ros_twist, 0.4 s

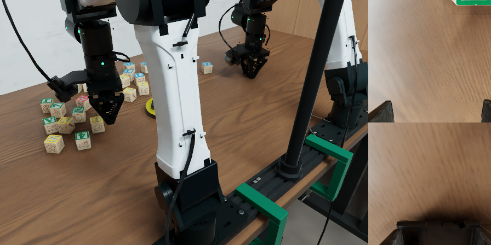R 359 -338 13, 0 0 -100, 96 -29 0, 42. L 316 217 100, -1 0 -100, 92 -39 -1, 55. Camera -212 458 456, 62 -54 -56, -65 -76 0

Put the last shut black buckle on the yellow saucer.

right_twist: {linear: {x: -0.004, y: 0.046, z: 0.120}, angular: {x: -0.01, y: 0.01, z: -0.12}}
right_gripper: {position: 0.036}
left_twist: {linear: {x: 0.000, y: 0.000, z: 0.000}, angular: {x: 0.00, y: 0.00, z: 0.00}}
left_gripper: {position: 0.054}
